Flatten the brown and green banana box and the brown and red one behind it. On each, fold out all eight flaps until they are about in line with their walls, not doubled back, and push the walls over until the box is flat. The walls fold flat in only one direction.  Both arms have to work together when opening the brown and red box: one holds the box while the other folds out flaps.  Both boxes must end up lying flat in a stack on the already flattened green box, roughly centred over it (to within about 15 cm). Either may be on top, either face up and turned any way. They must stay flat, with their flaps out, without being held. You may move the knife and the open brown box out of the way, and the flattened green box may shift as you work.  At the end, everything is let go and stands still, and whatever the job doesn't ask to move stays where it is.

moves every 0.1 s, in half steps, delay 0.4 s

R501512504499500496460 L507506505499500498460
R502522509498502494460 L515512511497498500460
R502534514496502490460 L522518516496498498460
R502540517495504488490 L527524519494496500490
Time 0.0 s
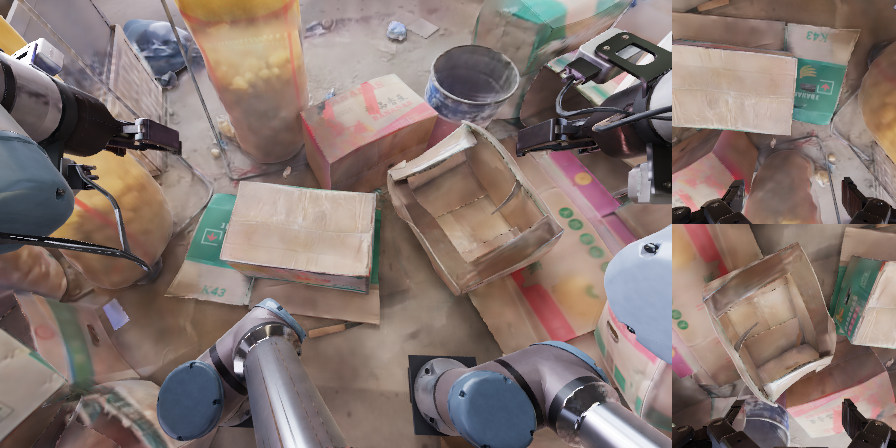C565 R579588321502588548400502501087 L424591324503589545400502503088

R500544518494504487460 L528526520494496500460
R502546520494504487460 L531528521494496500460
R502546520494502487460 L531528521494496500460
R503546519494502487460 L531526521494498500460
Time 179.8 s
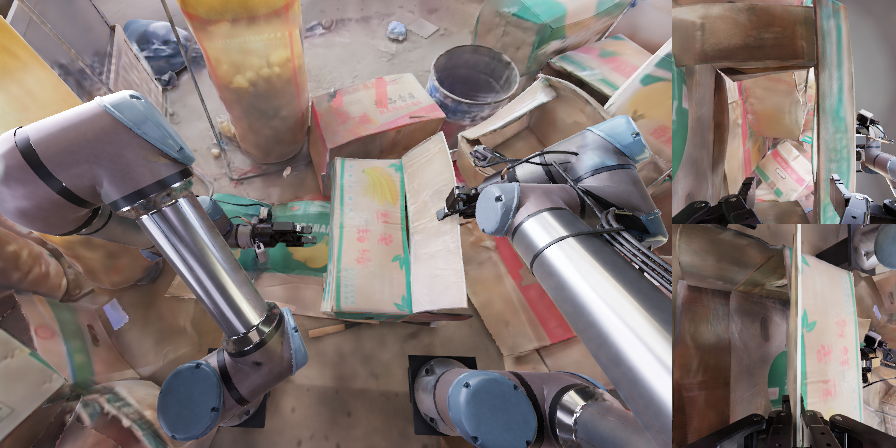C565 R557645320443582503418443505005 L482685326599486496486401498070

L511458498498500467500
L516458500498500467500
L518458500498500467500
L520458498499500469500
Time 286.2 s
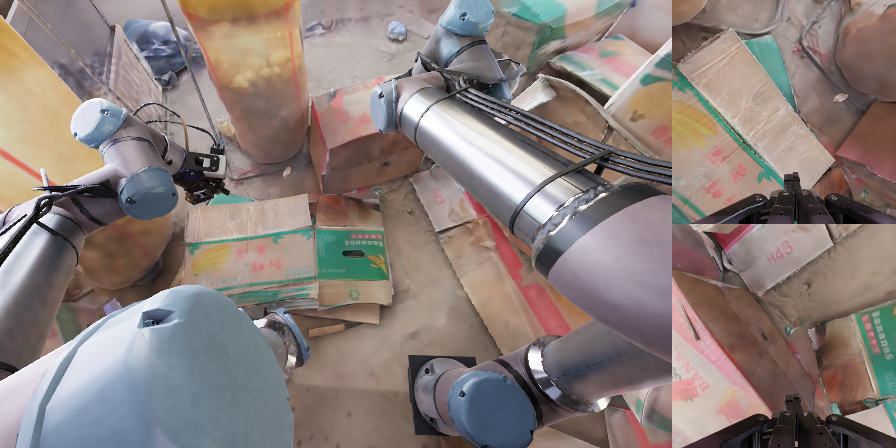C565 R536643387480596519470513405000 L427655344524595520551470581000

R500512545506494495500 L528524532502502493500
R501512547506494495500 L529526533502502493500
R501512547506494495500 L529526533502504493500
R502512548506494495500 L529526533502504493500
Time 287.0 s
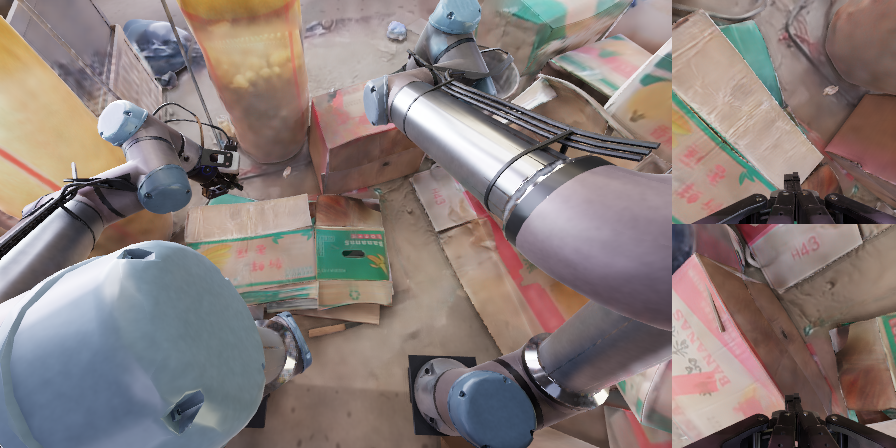C565 R536646397483596523475519405000 L433660351529593520551467580000

R501512547507494496500 L529524530500504494500
R501512547507494496500 L530524532502504493500
R501512547506494495500 L530526532502504493500
R501512547506494495500 L530526535502502493500
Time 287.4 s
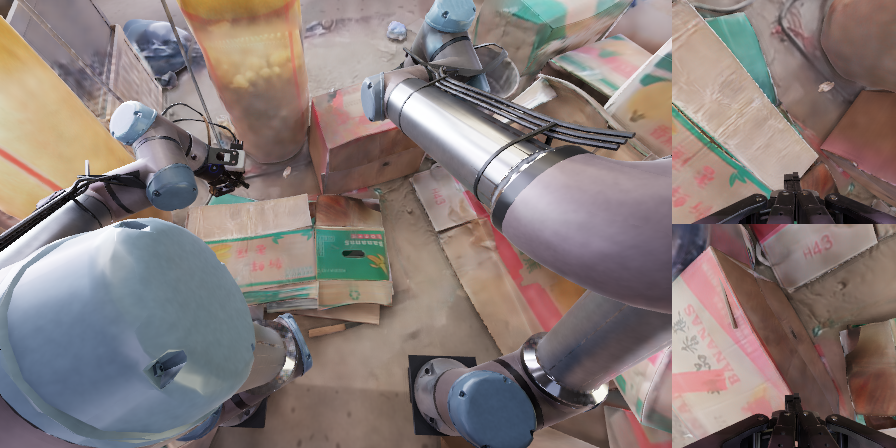C565 R536647402484596524478521405000 L436663354532593520551466579000

R500510540506496495500 L525522529500502494500
R500510540506496495500 L525522529
R502510541506496495500 L525522529500502494500
R501512544506494495500 L526524530500502494500
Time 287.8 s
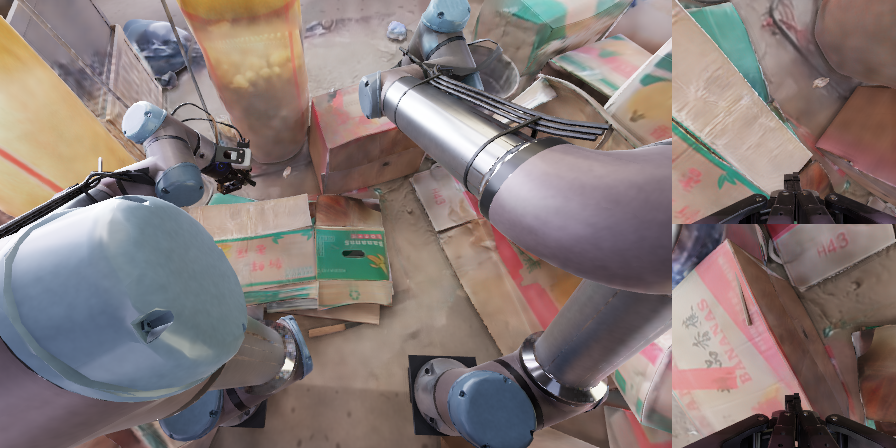C565 R536649408485595527481524405000 L439666358534592520551464578000

R500512545506494495500 L528524532502502493500
R501512547506494495500 L530526532502504493500
R502512548506494495500 L530526532502504493500
R501512550507494496500 L530526532502504493500
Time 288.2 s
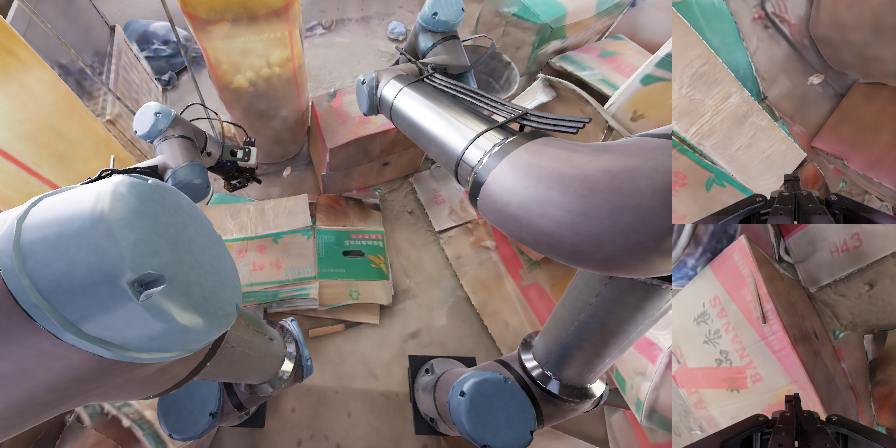C565 R536650412487595529483526405000 L442668361536591520551463578000

R502510541506494498500 L524522527500502494500
R500510540506494498500 L524522527500502494500
R500510540506494495500 L525522529500502494500
R500512543506494495500 L526524530500502494500
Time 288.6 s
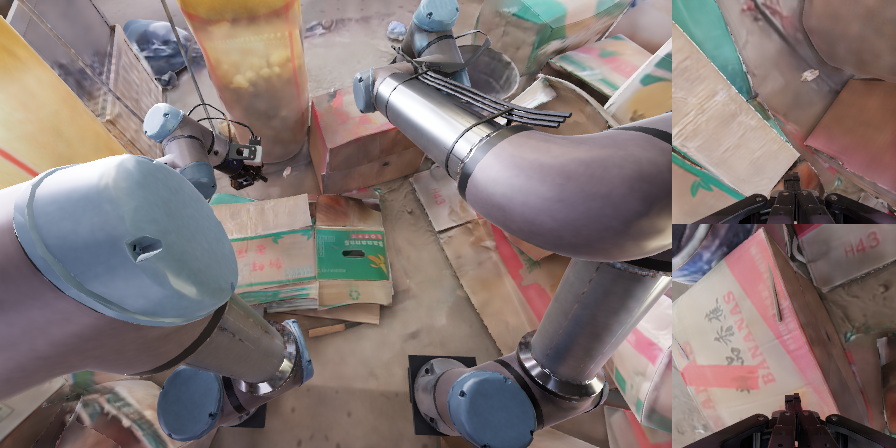C565 R536652418488594530487529405000 L446671365539590520551461577000

R503512546506494495500 L529524530500502494500
R501512547506494495500 L530526532502502493500
R502512548506494495500 L530526532502504493500
R502512548506494495500 L530526532502504493500
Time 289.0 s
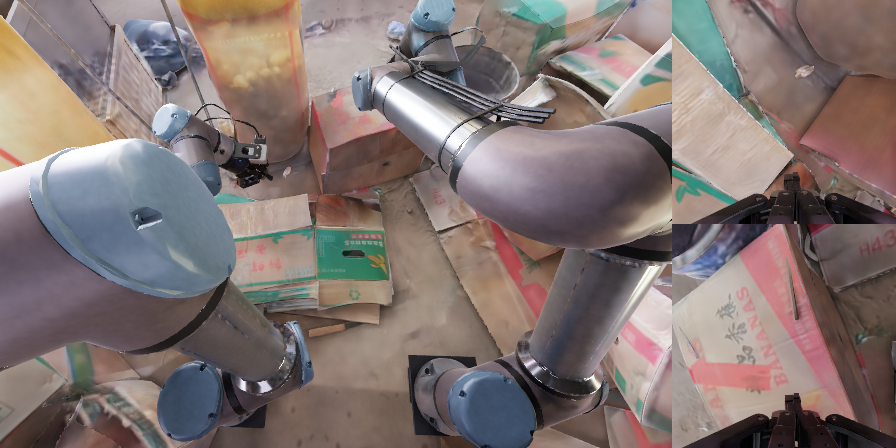C565 R536653423488594532490531406000 L449674368541589520550459576000

R502510541506496495500 L524522527500502494500
R501508528505498496500 L524522527500502494500
R500504518 L525522529500502494500
R501502510 L528524529500502494500
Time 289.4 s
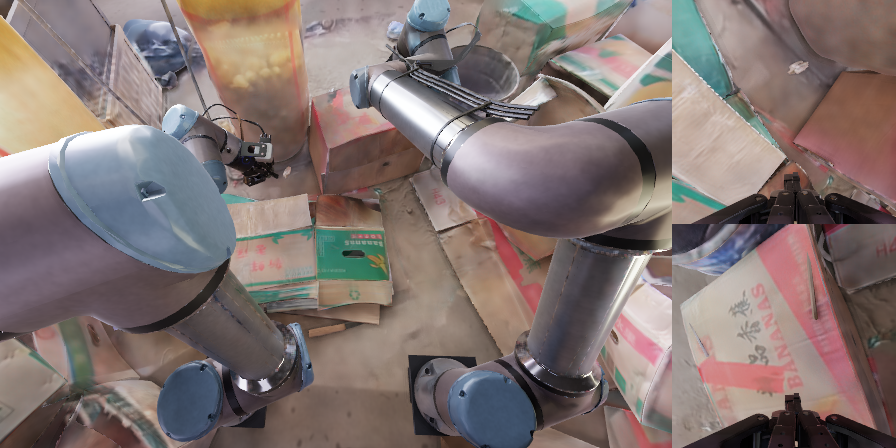C565 R536655428489593534493534406000 L452677372544588520550458575000

R500500506 L529524530500504494500
L530526532502504493500
L530526532502504493500
L529526530502502493500
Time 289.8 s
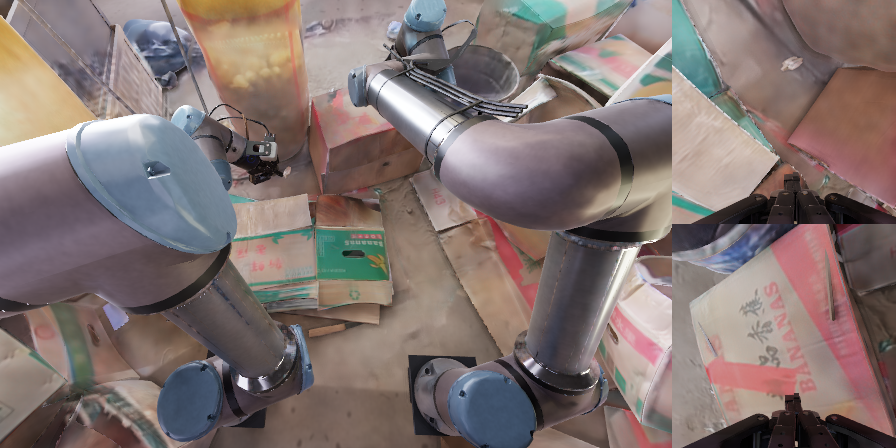C565 R536656431490593536494535407000 L455679375546587520550456575000

L524522527500502494500
L522520526
L521518524500502494500
L520518523
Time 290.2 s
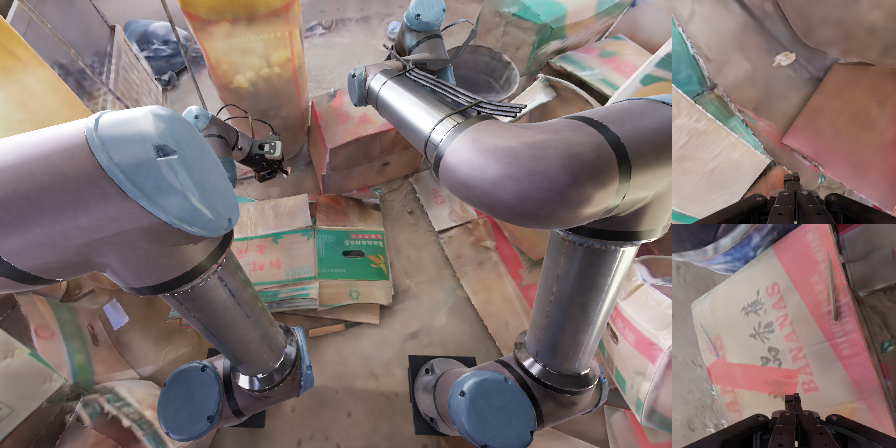C565 R536656432491593536494535407000 L458682379549585520550454574000

L520518520
L519516518500502494500
L517516517
L516514515
